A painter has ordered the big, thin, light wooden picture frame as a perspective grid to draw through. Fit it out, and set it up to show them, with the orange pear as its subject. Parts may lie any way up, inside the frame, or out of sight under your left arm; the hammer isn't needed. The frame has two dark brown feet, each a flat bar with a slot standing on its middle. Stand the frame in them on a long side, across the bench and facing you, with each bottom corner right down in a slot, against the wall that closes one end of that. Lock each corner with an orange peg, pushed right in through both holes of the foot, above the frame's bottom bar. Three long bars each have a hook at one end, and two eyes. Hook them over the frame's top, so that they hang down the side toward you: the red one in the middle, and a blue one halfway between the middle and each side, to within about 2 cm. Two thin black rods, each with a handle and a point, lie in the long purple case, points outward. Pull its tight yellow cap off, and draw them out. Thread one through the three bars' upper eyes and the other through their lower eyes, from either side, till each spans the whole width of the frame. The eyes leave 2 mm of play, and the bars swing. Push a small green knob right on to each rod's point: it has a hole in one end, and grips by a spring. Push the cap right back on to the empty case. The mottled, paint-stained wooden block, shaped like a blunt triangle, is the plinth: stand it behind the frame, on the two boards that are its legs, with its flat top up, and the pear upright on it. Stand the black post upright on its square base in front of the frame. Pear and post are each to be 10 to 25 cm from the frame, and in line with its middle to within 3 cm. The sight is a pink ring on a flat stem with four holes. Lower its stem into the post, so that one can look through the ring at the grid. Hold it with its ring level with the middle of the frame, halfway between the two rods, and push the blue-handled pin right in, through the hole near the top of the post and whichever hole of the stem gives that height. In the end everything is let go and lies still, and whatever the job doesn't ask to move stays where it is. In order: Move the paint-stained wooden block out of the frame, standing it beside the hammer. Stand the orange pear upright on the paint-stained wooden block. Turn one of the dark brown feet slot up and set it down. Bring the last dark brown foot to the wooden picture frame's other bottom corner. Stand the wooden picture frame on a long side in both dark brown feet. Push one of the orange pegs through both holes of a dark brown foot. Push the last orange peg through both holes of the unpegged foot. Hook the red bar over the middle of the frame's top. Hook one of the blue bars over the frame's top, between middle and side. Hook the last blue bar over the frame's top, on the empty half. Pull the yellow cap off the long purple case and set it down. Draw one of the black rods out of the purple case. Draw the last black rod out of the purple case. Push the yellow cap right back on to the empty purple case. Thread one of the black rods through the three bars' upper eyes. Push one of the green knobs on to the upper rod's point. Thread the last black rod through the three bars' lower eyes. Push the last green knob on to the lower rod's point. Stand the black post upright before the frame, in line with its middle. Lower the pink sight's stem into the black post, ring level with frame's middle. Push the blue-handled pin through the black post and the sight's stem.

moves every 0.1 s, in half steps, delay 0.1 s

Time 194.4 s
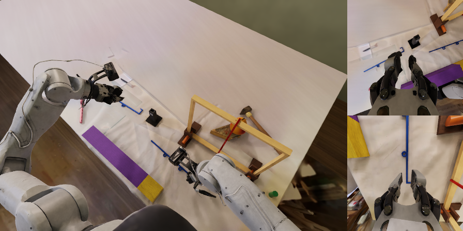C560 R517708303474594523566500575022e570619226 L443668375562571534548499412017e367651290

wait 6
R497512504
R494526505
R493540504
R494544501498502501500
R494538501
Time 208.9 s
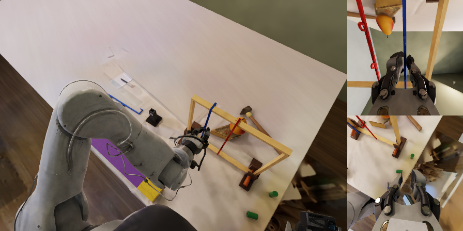C560 R590668256514571569598500481022e577636135 L531672339555537575420500559006e453585308

L502500508
hold
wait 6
L504508503498498501494
L505518504
L503524501
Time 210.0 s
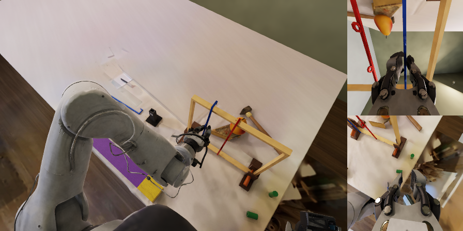C560 R590668256514571569598500481022e577636135 L532674341554537575419500558006e454587309

L500522500
L500518500
L500516500
L499512498
L499510498
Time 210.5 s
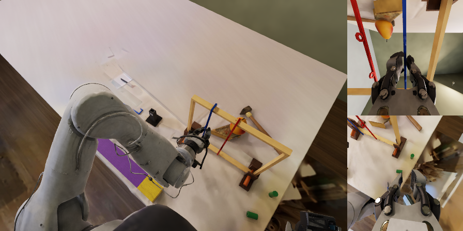C560 R590668256514571569598500481022e577636135 L533678341554538575419500558006e457589309

L500504500
hold
hold
hold
L498502501500498500540
L498502501500498500540
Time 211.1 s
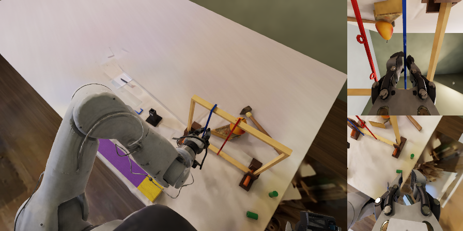C560 R590668256514571569598500481022e577636135 L532678341554537575419500558014e457590310

L501502497500500500540
L501500497500500500520
L499500498500500500507
hold
hold
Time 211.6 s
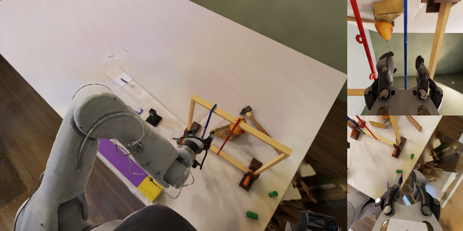C560 R590668256514571569598500481022e577636135 L533678341554537576418500558054e456589309

hold
L491494487
L482488473
L457480466492496502500
L436476464485490506500
L415486493469476510500
L404498523455466512500
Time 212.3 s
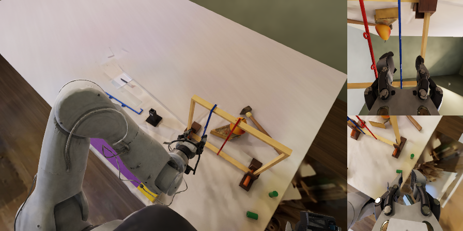C560 R590668256514571569598500481022e577636135 L519677334544550574413502550054e446584309

L405500547450462513500
L409502554450460513500
L412506564451458510500e426484487
L411510567453456509500e447486485
L406510579454452506500
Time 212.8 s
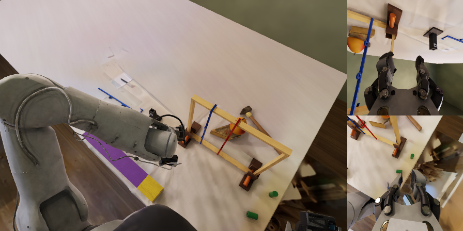C560 R590668256514571569598500481022e577636135 L495681346512585551401505514054e425581310

L405518581452448503500
L406526588455442496500e477522517
L407532589458438493500e496522518
L407536594462434488500
L409542597465430485500
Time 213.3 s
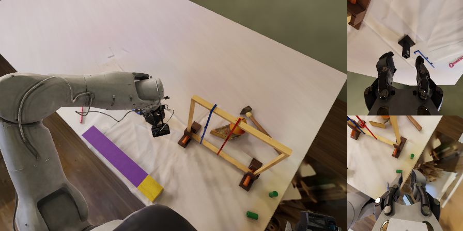C560 R590668256514571569598500481022e577636135 L474686363499598518405505468054e418586313

L415546592468432483500e511552537
L420546589471436484500e526552536
L430546577478446489500
L439550565482454491500
L461554538488472495500
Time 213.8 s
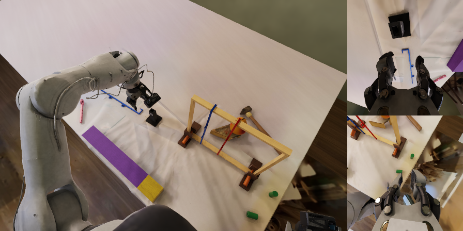C560 R590668256514571569598500481022e577636135 L456698384514599491440502420054e422600323

L475556522496488502500
L494542505e534518509
L500528500e538506503
L492514502
L493506499
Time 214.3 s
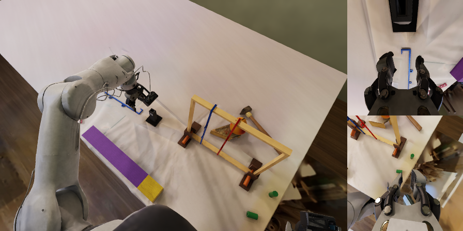C560 R590668256514571569598500481022e577636135 L454707387515598490444500417054e428606326

hold
hold
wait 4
L502514499
L502528499
L503540496
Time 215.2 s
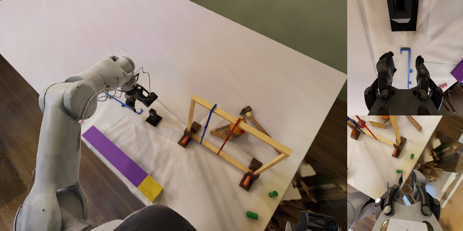C560 R590668256514571569598500481022e577636135 L453710387514599490444500417054e430607326

L504542498e528522506
L504536495e530518505
L496532497
L496524497
L499518498
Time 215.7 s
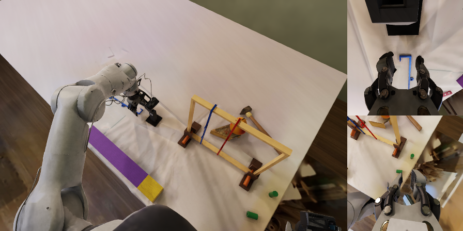C560 R590668256514571569598500481022e577636135 L454718386514599490444500417054e434611327

L502508499
L502504499e513502500
Le512500498
L496502500
hold
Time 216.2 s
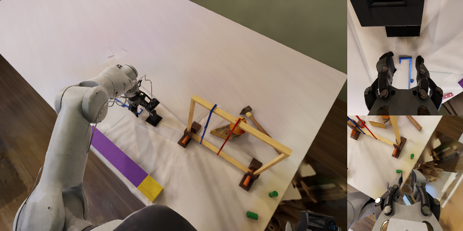C560 R590668256514571569598500481022e577636135 L454719386514599490444500417054e435612327

hold
hold
hold
L500500500499498498460
L500500500499500498460
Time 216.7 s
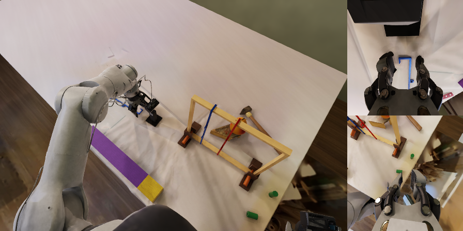C560 R590668256514571569598500481022e577636135 L454719386514598490444500417042e435612327

L500500500500500500460
L500500500500500500468
L500500500500500500468
L500500500500500500468
R484494513500500504500 L500482500
R467488524500498509500 L500464500
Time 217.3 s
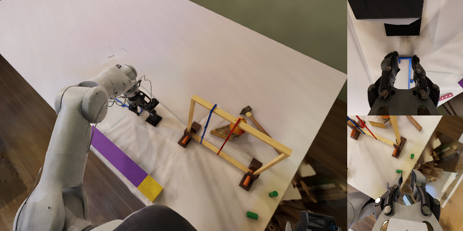C560 R589668256513571569598501480022e577635136 L454718386515598490444500417033e435611327

R441476542501496515500 L506428499504496498490
R425466555501498520500 L512404496506494495490
R408460566502496521500 L524384490511488487490
R399458571503496523500 L531380482514482484490e483390441
R396460573502494526500 L534382475517478480490e485392429
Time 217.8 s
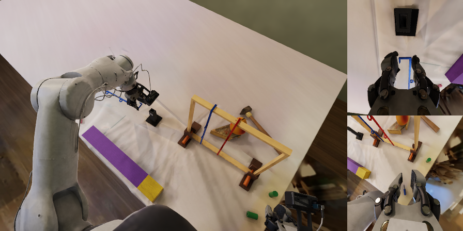C560 R569660270497571571596521482022e584624150 L459696383523597497452509413033e430593318

R396460573502494526500e525466591 L530388475520478483490
R398462576502496526500e521476597 L531392473518478482490
R391466577501494529500 L536394470518478479490
R398470573500494527500 L536400470518474479490
R405474572501496524500 L537404467516474478490
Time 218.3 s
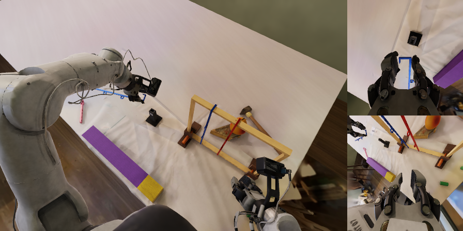C560 R542651289477567571588545486022e588616172 L468670376538591519476530408033e426572299

R418486568501498520500 L539412466515474476490
R426496561501498515500 L541420465515470476490e481460415
R450514551500498509500e496516570 L543432462511468474490e481468420
R466526543e496518556 L552440457509470470490
R483528532 L551458455505468470490
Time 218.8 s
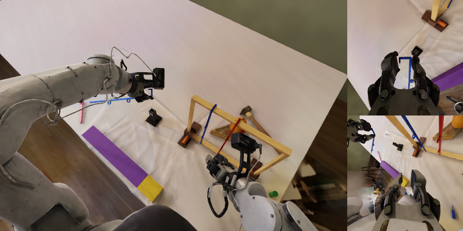C560 R528650303469563572583555488022e588616189 L478653369548579539507541409033e424563281

R489520522 L552472453502466470490
R495512512 L554480452497468468490
R497506504 L556482448494472467490e476496472
L559482449489476465490e466500486
L563480444483480464490
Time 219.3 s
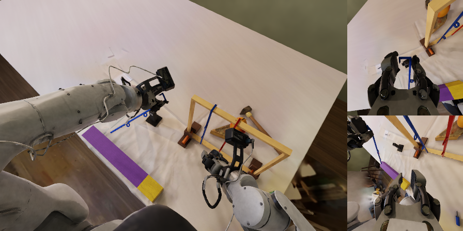C560 R526653306469563571583555488022e587617194 L492646358555564553545530416033e422560270

L563480447479484464490
L563480447476488463490
L563486447473494465490
L566490445470500468490
L566500445469510471490e468520560
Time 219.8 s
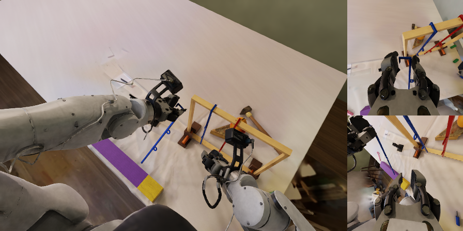C560 R526653306469563571583555488022e587617194 L509643343570555546560491420033e416562274

Re497488499 L566508445467518472490e471528574
Re496488497 L563516449467522476490
L559520453472526481490
L549522461476526483490
L541520467479524486490
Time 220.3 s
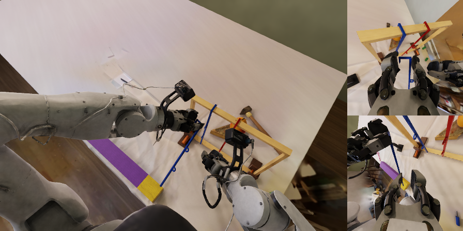C560 R526654306469563571583555488022e587616194 L523646331585549518540462417033e413567288

L534516475483518489490
L528514481485514492490e505530549
L521510484490512494490e502526538
L517504489492508493490
L509500495495504496490
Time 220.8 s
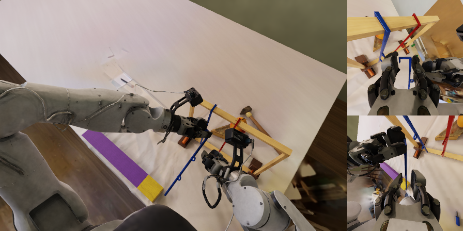C560 R526653306469563571583555488022e587616194 L530650324590544499524449418032e415573300

L504498500
L503496501
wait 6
R496510509
R491518518
R488526524
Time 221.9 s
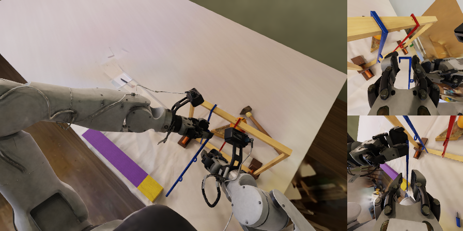C560 R525654308469563572583555488022e586616196 L531650324590543498523447418032e416574301

R489528526
R489526522
R491524518
R494518514
R497514511
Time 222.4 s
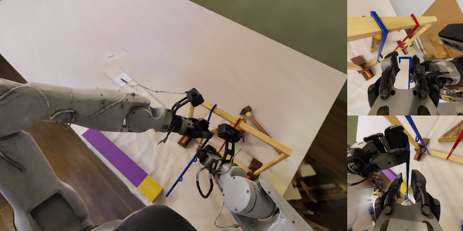C560 R523659313469563571583555488022e585618201 L531650324590543498523447418032e416574301

R498508505
R500504500
hold
hold
R500502500498498501478
R500502500498498501478
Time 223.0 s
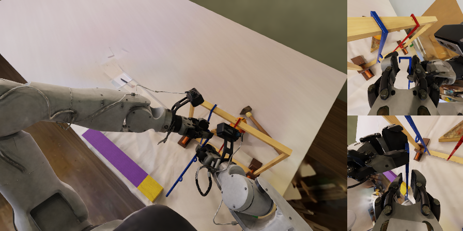C560 R522660314468563571583555488012e585618203 L531650324590543498523447418032e416574301

R501502502500500500489
R498500501500500500494
R500500500500500500494
R499500498500500500494
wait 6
L498500501500500500522
L498500501500500500522
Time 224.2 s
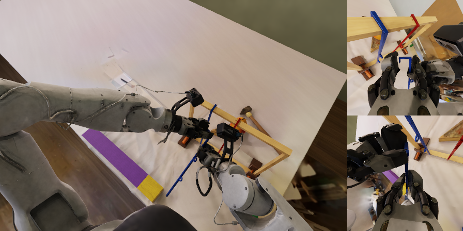C560 R523661314469563571583555488006e585618203 L531650324590543498523447418033e416574301

L499500503500500500520
L499502503501500502505
hold
hold
hold
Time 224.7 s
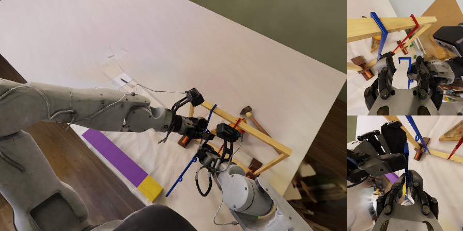C560 R522661314468563571583555488006e585618202 L531650324590543497523447418054e414574301

L485494501
L469486501
R509494500502508504494 L442472501
R516490496503518510494 L424462501
R526486489505532518494 L403470521504498503500
R535482484508540523494 L389482538508496507500
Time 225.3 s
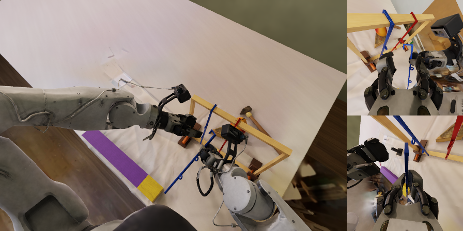C560 R526658314475560576576561478006e586621200 L515645326589545498523449417054e402574294

R539480484508544520494 L386502555512492510500e422518455
R539480484507546517494 L392514561514492510500e439520464
R538478487505542509494e500496496 L396524568514492513500
R540476490504542503494e494472505 L398526572516492517500
R550470496502544490494 L399532575516492518500
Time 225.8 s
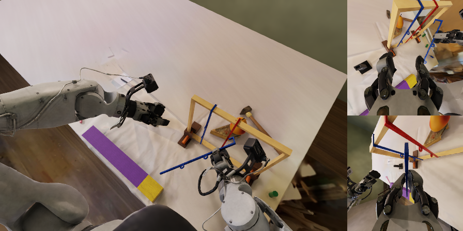C560 R539653311503553585553571454006e587625198 L487649341583556508534463413054e388577285

R546474498498542483494 L401536574517492516500e479512495
R551468503494544476495 L402540576517492516500e479518502
R557464506490546469495e446394553 L404540575516492517500
R559464510489546461494e427374554 L404538575516492517500
R568458510487546453494 L406540574516492517500
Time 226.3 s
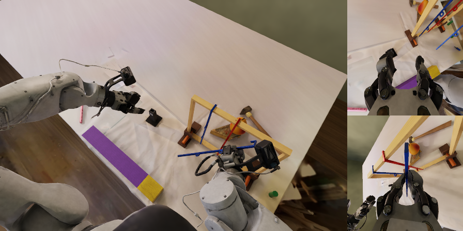C560 R553647310548553570542556429006e578610208 L462660360572566523543484411054e385579284

R564464505484536448495 L410540570515492515500
R557468502483528446494e405418543 L416538564515494515500
R536482488486504442495e430430514 L434530550511494512500
R525484478485482436495 L452522538506494508500
R500512470483460450495 L476512519
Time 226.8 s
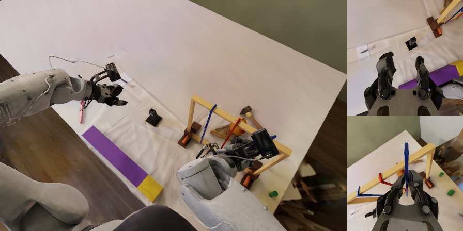C560 R564641310576532556549527417006e563593216 L445667373563571533548499412054e383583287

R487526471484448465494e541494440 L492504506
R498538483485456476494e538500444
R515530499488464477494
R531526520494482488495
R543528530e489490508
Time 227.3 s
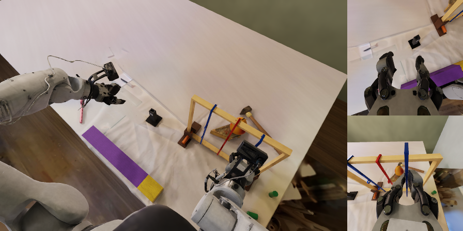C560 R564646308558520579580501441006e570593206 L442668375562571534549500413054e383583288

R534514530e468474517
R527500522
R513496511
R506500503e490492503
Re492492502
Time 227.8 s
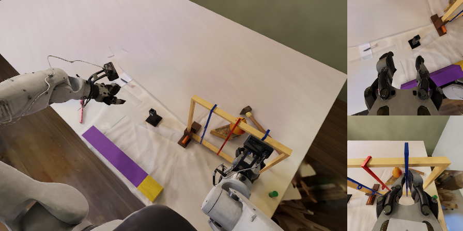C560 R570649313558520579581500441006e568591208 L442668375561571534549500413054e383583288

R503496501
R503496501
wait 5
R502506499497498504495
R503512501494496505495
R504516500e475478504
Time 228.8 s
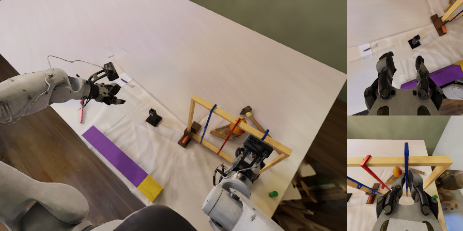C560 R570650314557522579581500442006e566590208 L443668375562571534549500413054e383583288

R504518500e466478513
R502514499
R502514499
R500514500
R500516500e478490514
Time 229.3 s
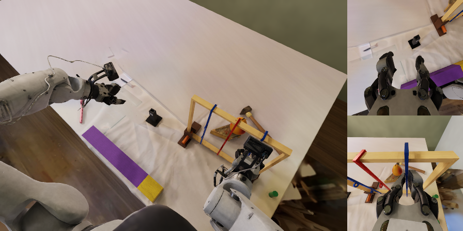C560 R570654314556523579582500442006e562587210 L443668375562571534549500413054e383583288

R500512500e471484513
R502502499
hold
hold
hold
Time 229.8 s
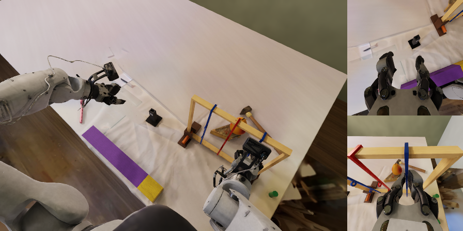C560 R570656314556524579582500442006e559586212 L443668375562571534549500413054e383583288

hold
R500502500500500500514 L500500500500500500540
R500502500500500500511 L500500500500500500540
R500502500500500500509 L500500500500500500533
L500500500500500500514
L500500500500500500505
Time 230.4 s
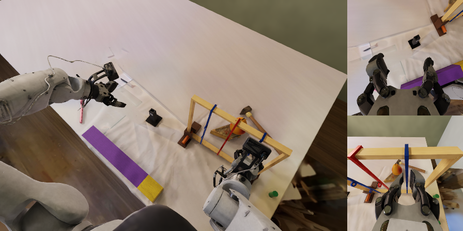C560 R570655314556523579582500442016e559586212 L443668375562571534549500413097e383583288

hold
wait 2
R491496487 L497508481500512504500
R482492473 L495518464502522508500
R462480450 L488530438501536515500
R450472434 L488540416501550520500
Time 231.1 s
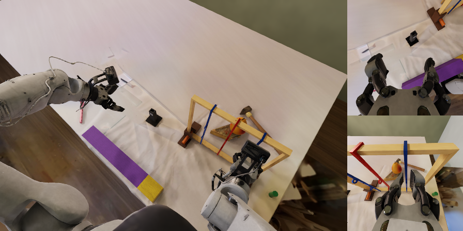C560 R568655310557524579581500442016e559584208 L442671369562574527537503407099e381584287

R458446420495494503500e480444409 L485546402500560522500
R475422414491490505500e477434356 L484550391501566524500
R503404428493488504500 L485550388501568524500
R517414446491488505500 L487550389501570524500
R531422452491492505500e479490360 L490552395500566522500e500502504
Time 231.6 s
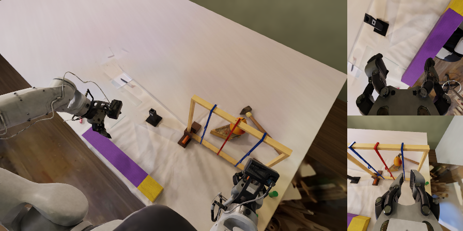C560 R562642292549533580585499448016e556574183 L436684343548587495479506403099e376588285

R536424452490490503500e471500371 L494554397499560521500e516488510
R542428451488488504500 L490558413499548521500
R547430451488490506500 L496558428500538513500
R559474435482486509500 L504556455499522507500e525494530
R569518421478480509500 L509554475499508503500e533490537
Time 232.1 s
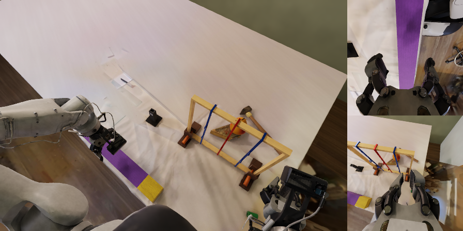C560 R571628279537547580592497460016e553577154 L434698323528594479438501421099e377589288

R565570425479484511500e543568435 L502542487
R554592440483490511500e549566456 L502530487
R538612451483488511500 L502514495
R534616453484488508500 L501504497e523484509
R530612457486490507500 Le527478508
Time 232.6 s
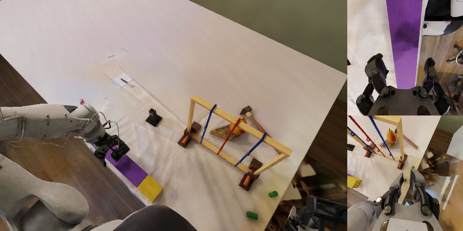C560 R584648264522563575597498474016e561590140 L436705320527594478437500423099e381589293

R527606461487492509500e532540492 L496500500
R522580468489494508500e527534495
R517558477492496506500
R508528489 Le516488505
R503510496 Le516488505
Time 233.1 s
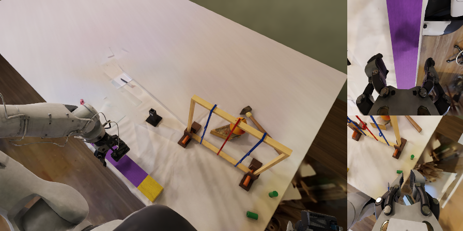C560 R590668256513571569598501481016e566597139 L436705320527594478437500423099e384587294

hold
hold
hold
L504514498
L506526495
L507536492
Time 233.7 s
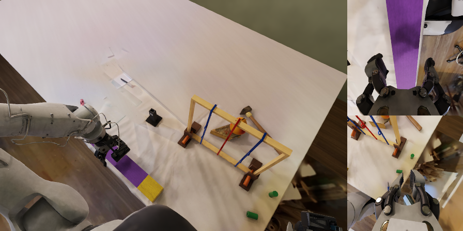C560 R590668256513571570598501481016e566597139 L436708320526594479437500423099e385587296

L508538494
L508534494
L506528495e507516521
L504520495e508510516
L501516497
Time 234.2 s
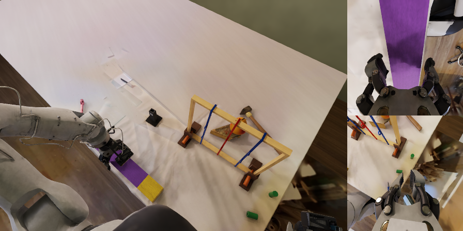C560 R590668256513571570598501481016e566597139 L437715318526594478436500423099e385592301

L500510500
L500504500
hold
hold
L500502500500498500460
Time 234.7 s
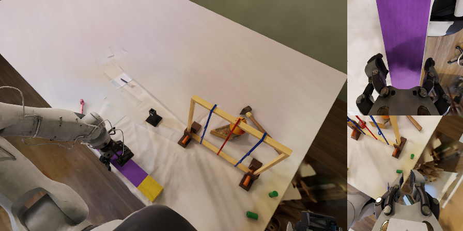C560 R590668256513571570598501481016e566597139 L438716318526594478436500423099e385593302

L500502500500498500460
L500500500498500501460
L499500498498500501460
L499500498500500500460
L500500500500500500460
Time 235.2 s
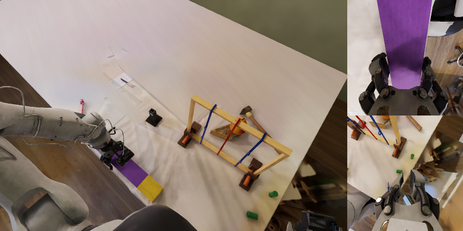C560 R590668256513571570598501481016e566597139 L438716318526594478437500423085e385593302

L500486500
L500470500
L506440503500498500460
L513420504502498499460
L547424512504494498460
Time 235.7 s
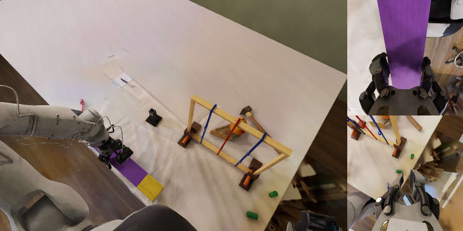C560 R590668256513571570598501481016e566597139 L438706318526594477438499422083e388587298

L578436516502490499490e539462493
L586456514502490499490e551470512
L574472511503492501490
L561482509503494501490
L553484511503496501490
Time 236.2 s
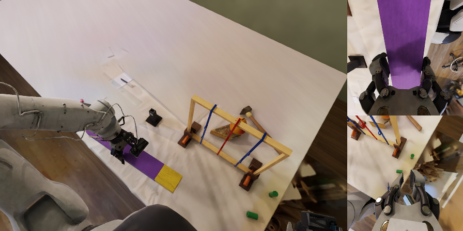C560 R590668256513571570598501481016e566597139 L455696320529594481446499416083e395580297

L539488509501496502490
L529490508
L515494503
L506496503
L502498504
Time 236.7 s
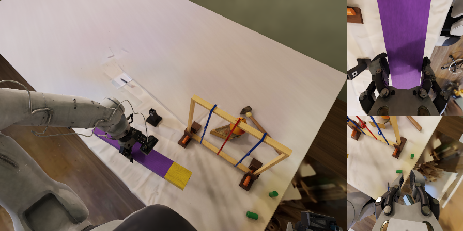C560 R590668256513571570598501481017e566597139 L463694321529594481448499414083e401578299

L502498504
L504498503
L504498503
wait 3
R480502508500490500540
R460504519499482498540
